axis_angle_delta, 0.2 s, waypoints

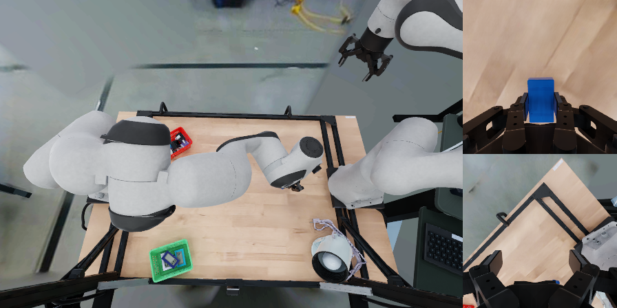R 296 -375 397, 0 0 -100, -70 -71 0, 85. L 11 -209 74, 0 -4 -100, -86 -51 2, 31. Camera -258 30 930, 41 -1 -91, 2 -100 2

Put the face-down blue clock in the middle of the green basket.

right position: 0.0 0.0 0.0
left position: -3.0 5.6 2.9; rotation: 0.89 0.04 -0.46 2.4; gripper: 0.0
